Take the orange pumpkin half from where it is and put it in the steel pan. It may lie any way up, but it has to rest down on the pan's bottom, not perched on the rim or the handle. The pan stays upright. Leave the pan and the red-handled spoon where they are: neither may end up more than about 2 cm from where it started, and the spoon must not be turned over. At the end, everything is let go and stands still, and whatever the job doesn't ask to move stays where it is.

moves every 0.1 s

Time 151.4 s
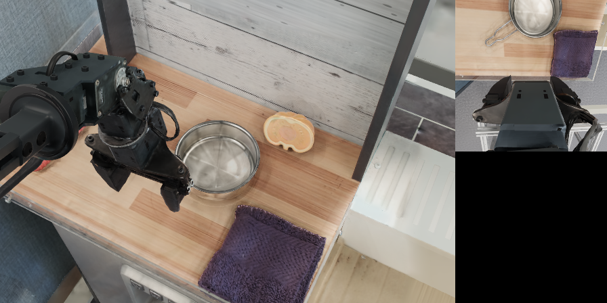C557 R481625319511599500410510541056

R507501507502505499500
R515499516506510497500
R522502523507514496500
R527502527508517495500
R528503528509517494500
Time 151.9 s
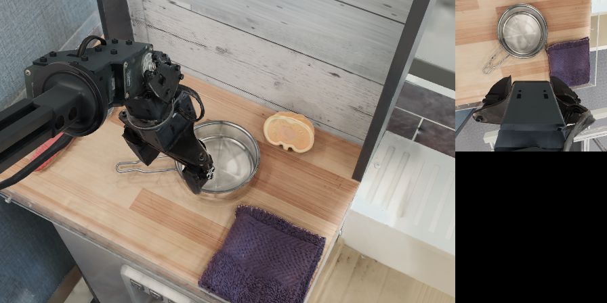C557 R487627326515599504419510558056

R528503527509517494500
R529503527508517495500
R529504527508517495500
R529506527509517494500
R526507525508515494500
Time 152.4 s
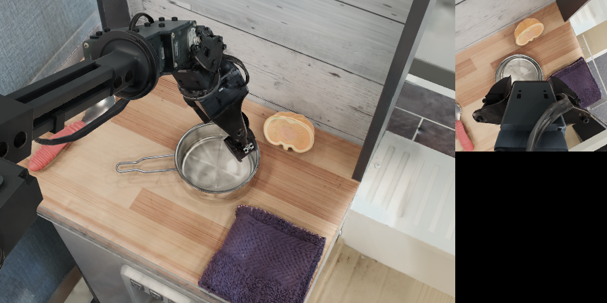C557 R501630340528595510445507583056

R517503517505509496500
R514503514505508497500
R515502514506509497500
R514504513505507497500
R513503510504506497500
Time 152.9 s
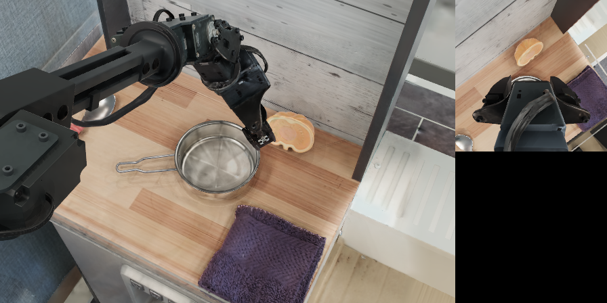C557 R507634345534593511459504591056

R510500509503504498500
R508500508503504498500
R508500507503504498500
R508500507503503498500
R508501508504503498500
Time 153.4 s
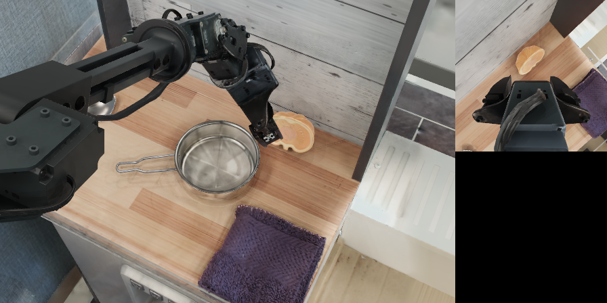C557 R509636348537592511465502594056

R508501507503503498500
R506499506503502498500
R504497504
R503496503
R503496503
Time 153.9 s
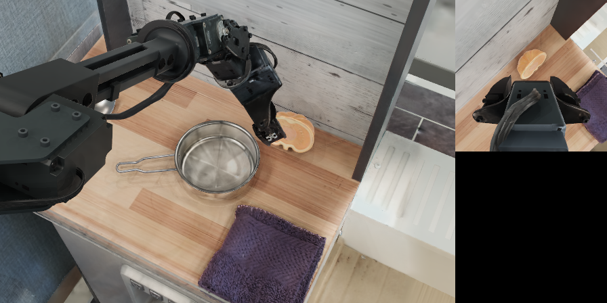C557 R510637349538592512468501595056

R503496503
R502496503
R502496502
R502498501
R501498501
R501498501
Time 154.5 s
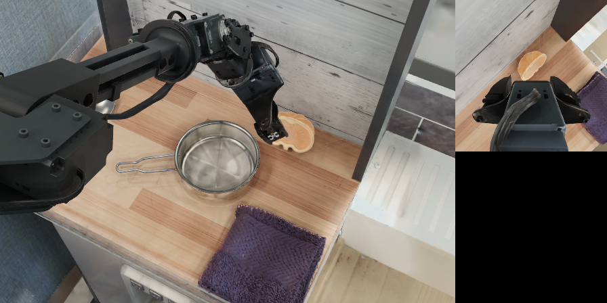C557 R511637349538591513468500595056

hold
hold
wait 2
R504506501
R508513502
R511519502
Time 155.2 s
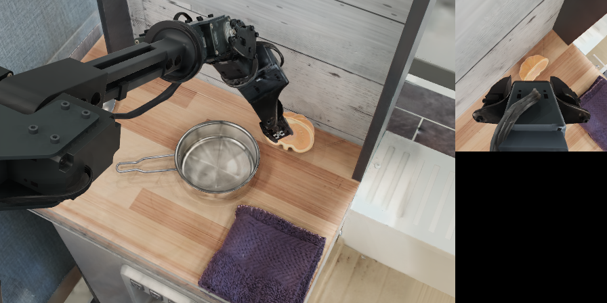C557 R513638351539591514467499594056

R510523501
R509521501
R507519502
R505515502
R504513501
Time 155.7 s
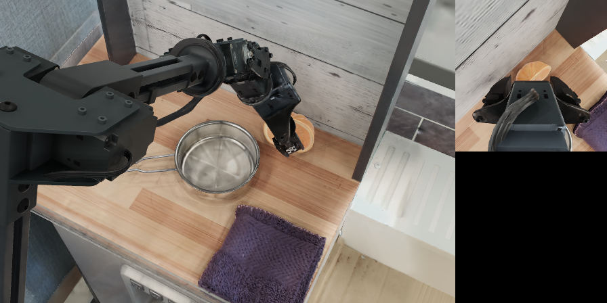C557 R516647351539591514467500594056

R504509501
R503508500
R501504500500501500460
R500503500500501500460
R500502500500500500460
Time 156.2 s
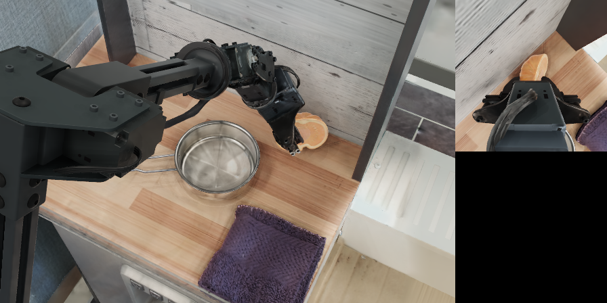C557 R518648352540591514468500595029

R499502499499500501471
R499503499500500501473
R499503499500500500473
R499502500499500500474
R498495500
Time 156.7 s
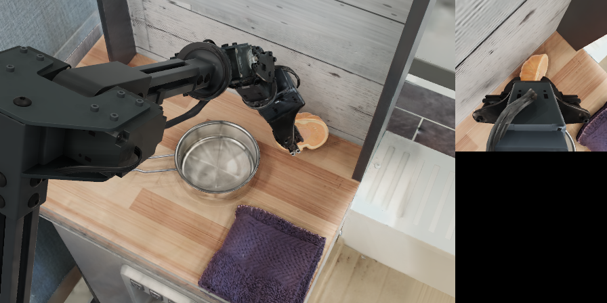C557 R518648352540591514468499595027

R496490498
R492479497
R487472495
R485471495
R481475496
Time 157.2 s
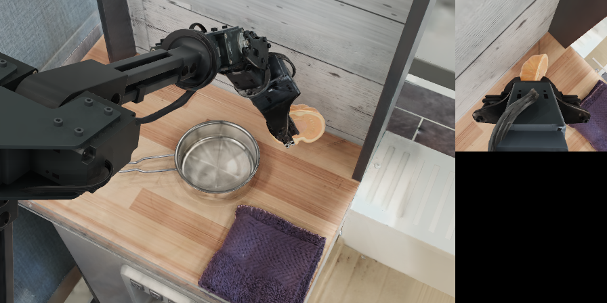C557 R515640349540591512470501595027

R486486498
R493493500
R497497500
R497498500
R497499500
R497498500
R498498500
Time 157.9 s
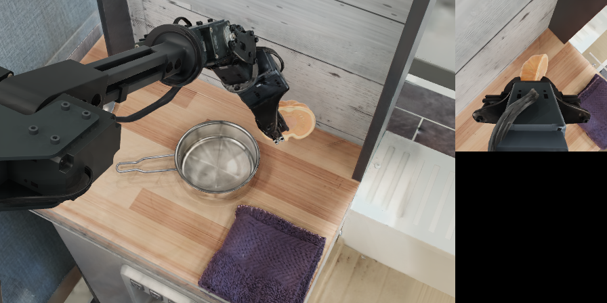C557 R512638349540591512469501595027

hold
hold
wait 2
R493499497
R485498494
R475498490
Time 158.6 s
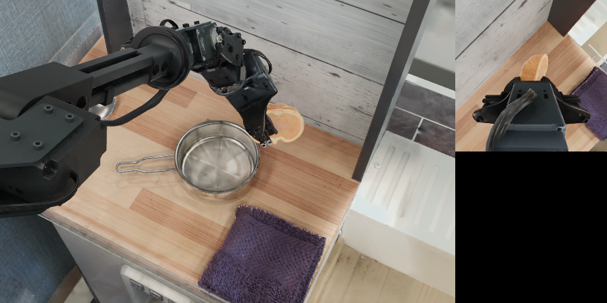C557 R508638347539591512470501595027

R468499488
R477499492500499500490
R481505494
R481513493
R486521494
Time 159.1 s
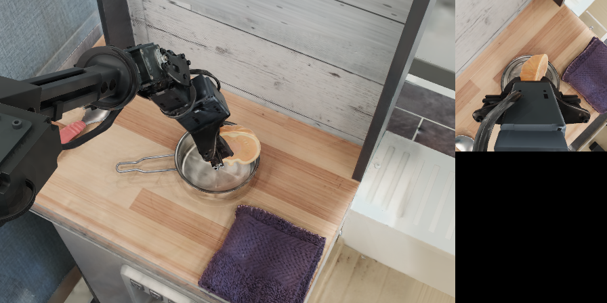C557 R496641342539592511471501596027

R493523499
R499522500
R500520499
R500515500
R500511500
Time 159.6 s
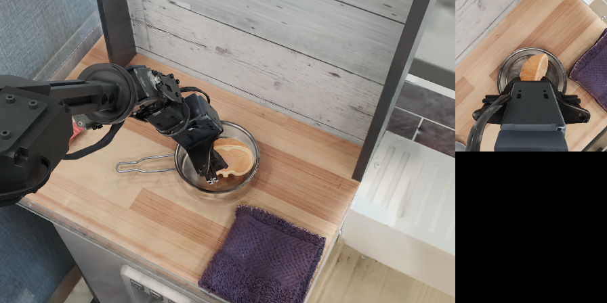C557 R496647342539591513470499595027

R500507500499499500515
R500504500499499500515
R500503500500499500512
R500503500
R500502501
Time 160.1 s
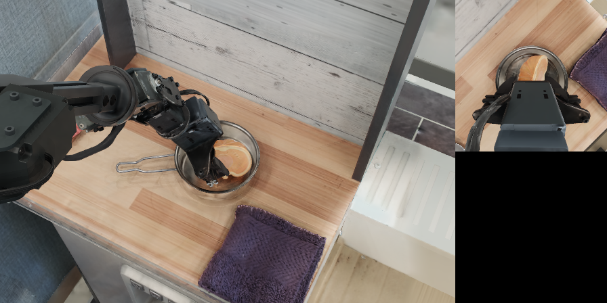C557 R496648342539591513470500595040

R500502501
hold
R500491500
R500480500
R499462498500500500516
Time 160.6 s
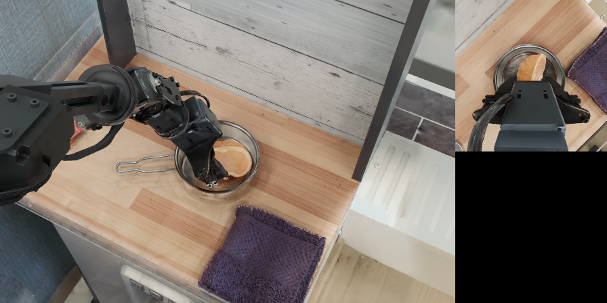C557 R495646340538592510469503595043

R498448496501500500516
R493454490503500500509
R489467483
R492483487
R497494494
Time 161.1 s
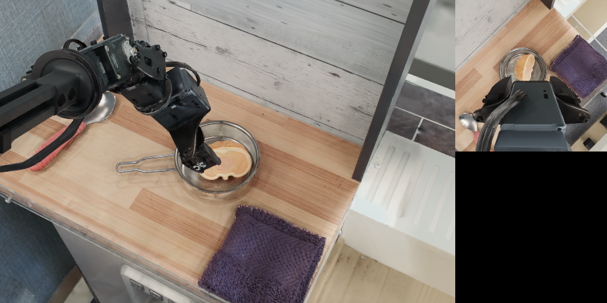C557 R493630336539591512469500595055

R499498499
R499498499
R499498499
hold
hold
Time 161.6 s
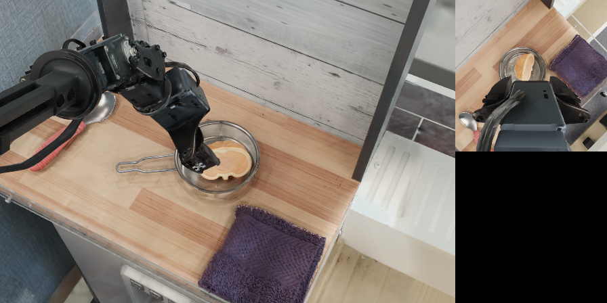C557 R493630336539591512469500595055

hold
hold
hold
hold
hold
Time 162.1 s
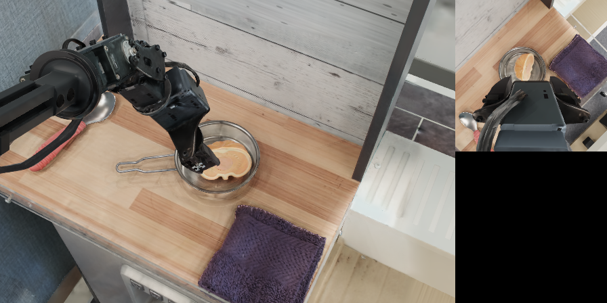C557 R493630336539591512469501595055

hold
hold
hold
hold
hold
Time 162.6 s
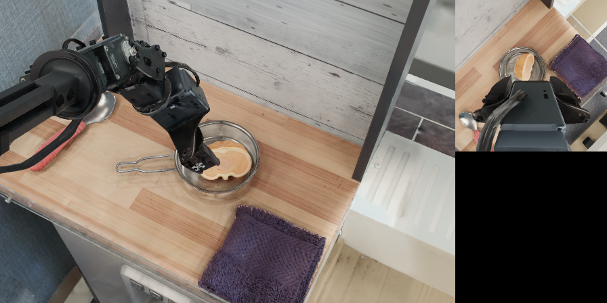C557 R493630336539591512469501595055

done
